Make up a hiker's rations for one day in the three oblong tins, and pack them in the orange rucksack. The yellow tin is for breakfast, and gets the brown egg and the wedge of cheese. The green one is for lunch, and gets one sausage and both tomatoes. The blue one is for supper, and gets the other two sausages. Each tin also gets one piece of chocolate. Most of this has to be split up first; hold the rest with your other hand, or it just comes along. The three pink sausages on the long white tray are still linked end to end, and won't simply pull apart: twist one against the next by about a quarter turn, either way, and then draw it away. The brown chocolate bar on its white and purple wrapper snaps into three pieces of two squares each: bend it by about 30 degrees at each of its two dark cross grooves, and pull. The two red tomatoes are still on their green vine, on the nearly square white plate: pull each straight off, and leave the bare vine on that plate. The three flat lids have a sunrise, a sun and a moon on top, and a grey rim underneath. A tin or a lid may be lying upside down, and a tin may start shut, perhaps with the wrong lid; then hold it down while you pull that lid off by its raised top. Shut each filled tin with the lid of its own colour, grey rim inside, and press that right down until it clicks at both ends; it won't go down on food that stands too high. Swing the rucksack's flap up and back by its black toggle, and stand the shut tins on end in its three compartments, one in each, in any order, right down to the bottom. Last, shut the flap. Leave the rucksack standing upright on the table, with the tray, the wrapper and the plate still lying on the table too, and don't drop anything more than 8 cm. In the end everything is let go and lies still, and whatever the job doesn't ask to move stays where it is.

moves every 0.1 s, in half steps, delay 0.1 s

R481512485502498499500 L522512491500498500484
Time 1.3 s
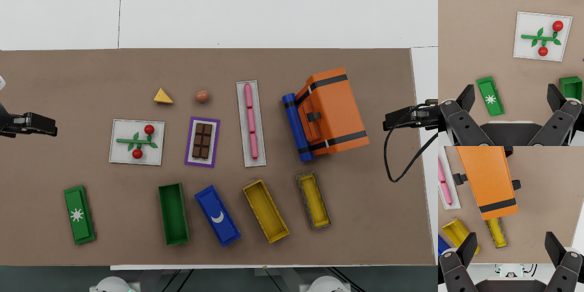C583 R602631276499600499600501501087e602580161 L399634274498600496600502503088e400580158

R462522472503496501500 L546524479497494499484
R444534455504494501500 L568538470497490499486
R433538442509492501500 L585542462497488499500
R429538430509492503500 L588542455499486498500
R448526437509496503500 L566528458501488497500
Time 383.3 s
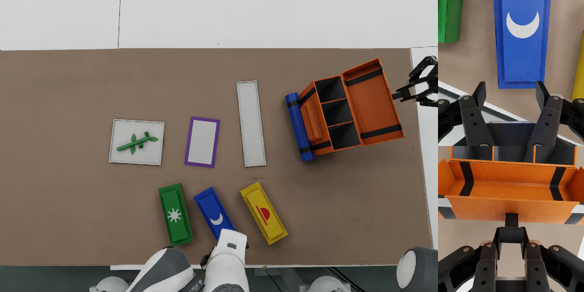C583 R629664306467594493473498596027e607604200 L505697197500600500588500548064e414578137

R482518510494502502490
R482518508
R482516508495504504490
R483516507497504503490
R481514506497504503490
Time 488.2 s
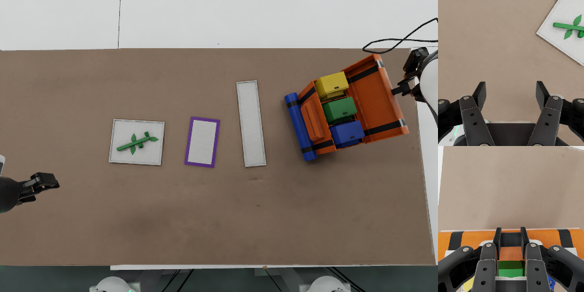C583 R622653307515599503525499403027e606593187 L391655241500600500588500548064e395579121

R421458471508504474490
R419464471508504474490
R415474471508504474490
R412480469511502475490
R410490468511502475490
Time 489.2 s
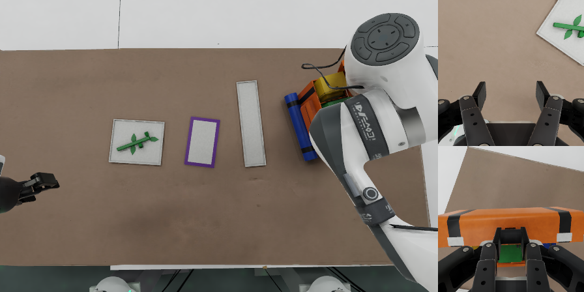C583 R594647299552585511523498403027e592587177 L391655241500600500588500548064e395579121

R420544481508500474490
R427552483508500474490
R435562487508502474490
R439570488508502472490
R449572491508502474490
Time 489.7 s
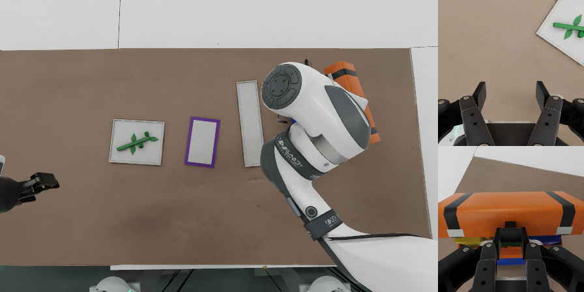C583 R581654296567573516524499403027e586589178 L391655241500600500588500548064e395579121

R456570493507502477490
R465558496505502482490
R474550498504502486490
R479542500505502488490
R484538503505502490490
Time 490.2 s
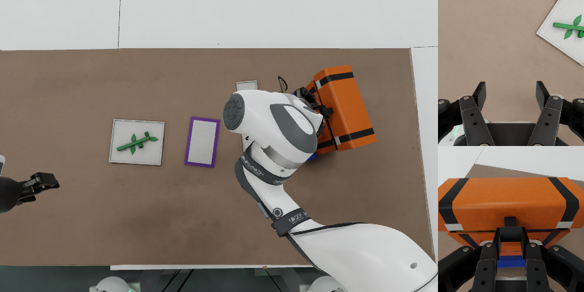C583 R575665294577561518524498403027e580593181 L391655241500600500588500548064e395579121

R486534502504502492490
R489528504
R489528504503500497490
R489528504503500497490
R489530504504500494490
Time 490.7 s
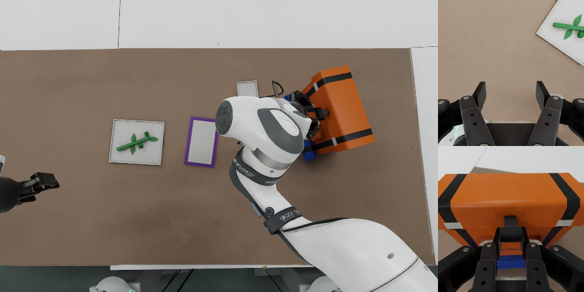C583 R574668293580557518523498403027e578594183 L391655241500600500588500548064e395579121

R489532504504500494490
R489530504
R491524505
R491520505
R493516504
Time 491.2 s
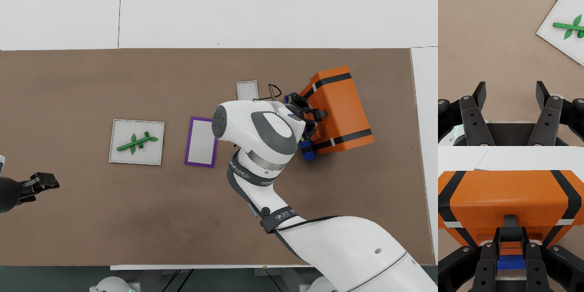C583 R573671293582555519523499403027e577595184 L391655241500600500588500548064e395579121

R493514504
R493514504
R493514504
R493512504
R494510506
R496508506
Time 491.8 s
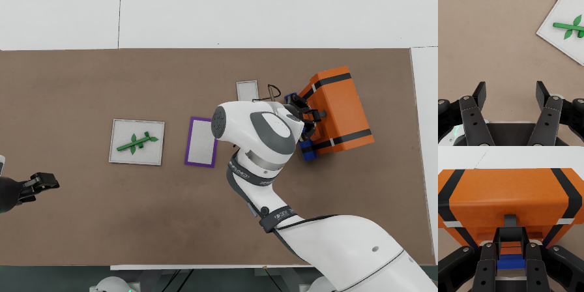C583 R573672293582554519523499403027e577596184 L391655241500600500588500548064e395579121

R496506506
R496504506
R496502506
R496502506
R496502506501500502525
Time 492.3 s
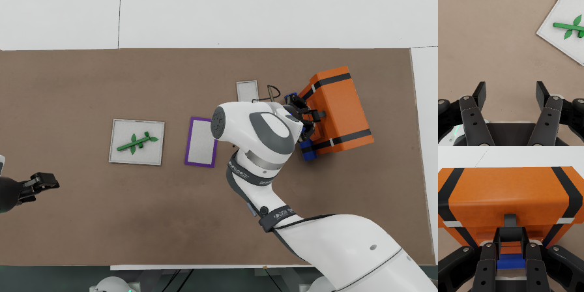C583 R573672293582554519523499403027e576596184 L391655241500600500588500548064e395579121

R496502506501500502525
R496502506501500502525
R499500504500500500518
R507496502500502500505
R511496501
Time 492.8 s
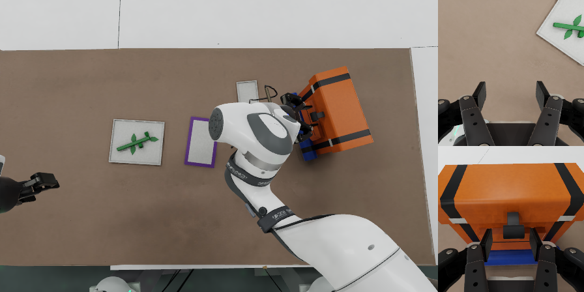C583 R571673294581555520524500403052e576596185 L391655241500600500588500548064e395579121

R511496501
R510496499
R506498498
R503498497
R501498496
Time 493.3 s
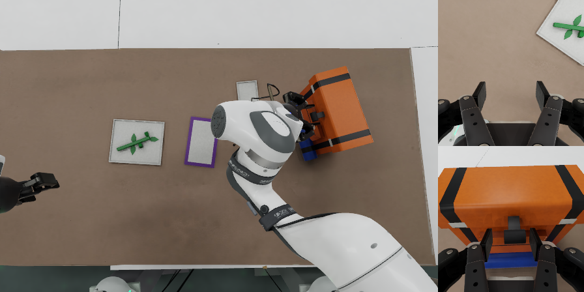C583 R572673294581555520523500403051e577596185 L391655241500600500588500548064e395579121

R499498496
R499498496
R496496495
R487488492497500499500
R478480490497500497500
R468462485
R461448483
R470434472497498497500
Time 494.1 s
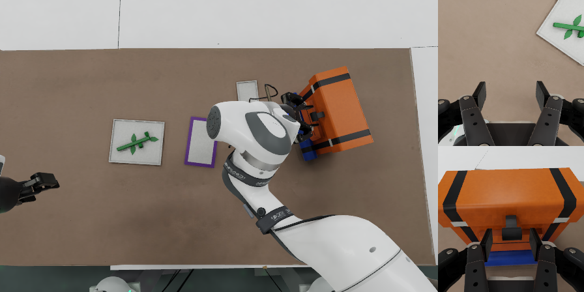C583 R570670293582554519522500403051e576596184 L391655241500600500588500548064e395579121

R481426462
R500426441
R515426422
R521438415
R524452412
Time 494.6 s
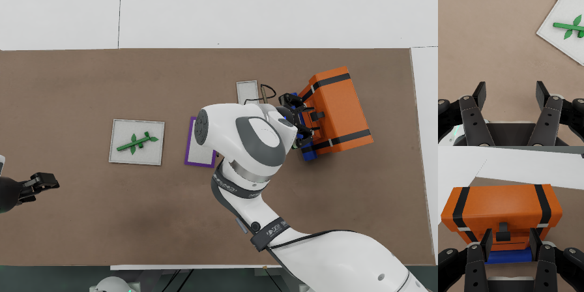C583 R567657287583552519522500402051e576593180 L391655241500600500588500548064e395579121

R521474428
R516492446494498502500
R512504460494498502500
R509510470495500504500
R506510473495500504500
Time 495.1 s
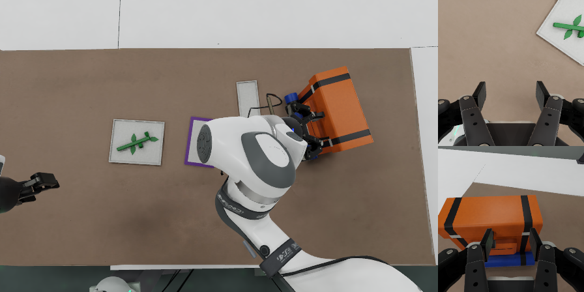C583 R569651280584551520523500403051e579588173 L391655241500600500588500548064e395579121

R505506475495500504500
R505504477
R505500484
R503498491
hold
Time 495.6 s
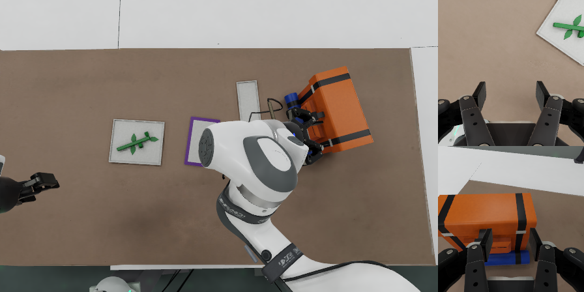C583 R569652277583552518522498403051e580587172 L391655241500600500588500548064e395579121

R499502504
R498504507
R498506507
R497504505
R497502505
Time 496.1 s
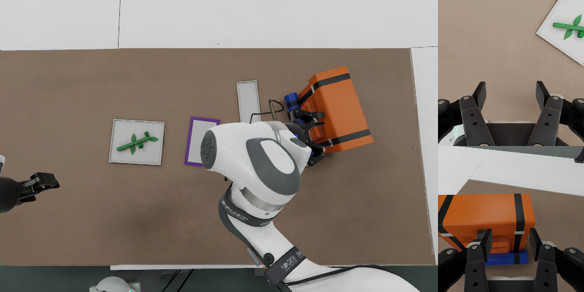C583 R570652277583553518523498403051e581586171 L391655241500600500588500548064e395579121

R497502503
R497502503
R497502503
R497502503
R499502503
R499502504
R499502504
R499502504
R499502504
hold
R499498503
R499498503
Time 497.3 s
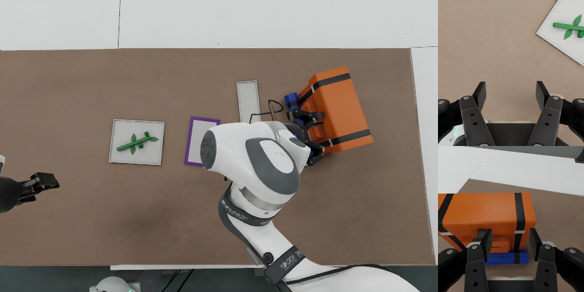C583 R570653277583553518523498403051e581587171 L391655241500600500588500548064e395579121

R499496503
R499498503
hold
hold
hold
hold
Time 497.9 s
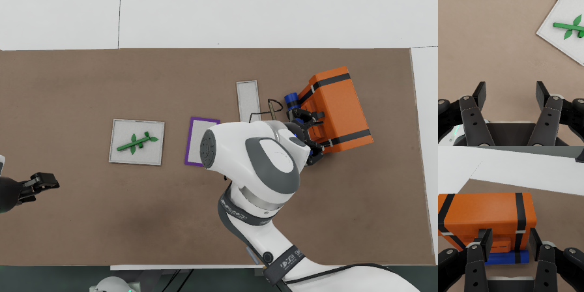C583 R569652277583553519523498403051e580587171 L391655241500600500588500548064e395579121

hold
hold
hold
hold
hold
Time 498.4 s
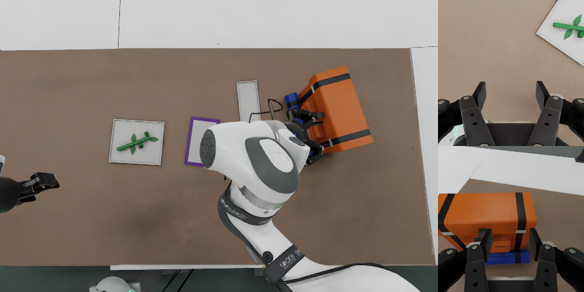C583 R569653277583553519523498403051e580587171 L391655241500600500588500548064e395579121

hold
hold
hold
hold
hold
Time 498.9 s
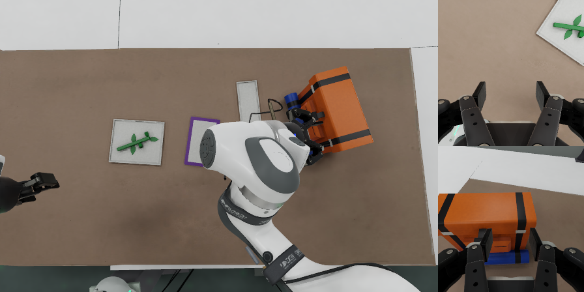C583 R569653277583553519523498403051e580587171 L391655241500600500588500548064e395579121

done
